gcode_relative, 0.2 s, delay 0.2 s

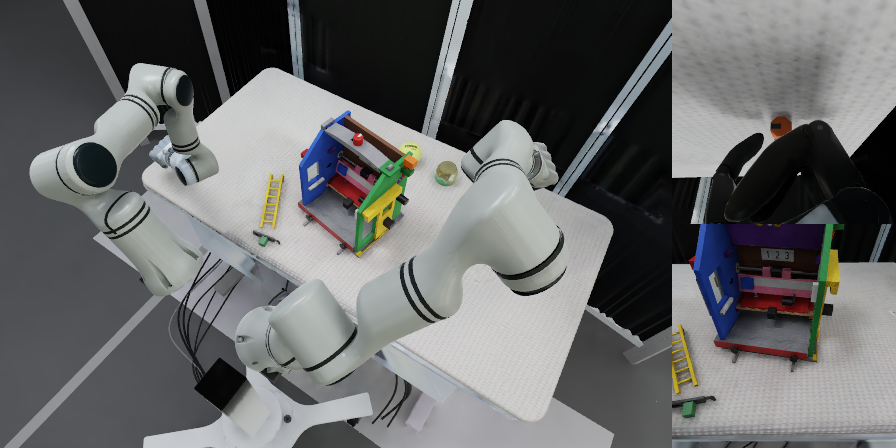R 512 -280 321, 25 74 -62, 85 -47 -23, 29, tips -16 96 111, -32 121 134, -29 87 77, -41 86 60, -60 81 54. L 328 499 26, 67 -10 -73, 15 99 0, 37, tips 18 92 116, 42 121 139, 36 84 80, 48 85 63, 64 81 53. Camera -136 -338 976, 46 31 -83, 57 -82 0

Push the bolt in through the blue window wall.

T1 G91 G1 X0.0 Y0.0 Z0.0 A0.0 B0.0 C0.0 S35.5
T2 G91 G1 X2.0 Y-0.1 Z-5.8 A0.5 B-0.3 C-0.2 S36.0
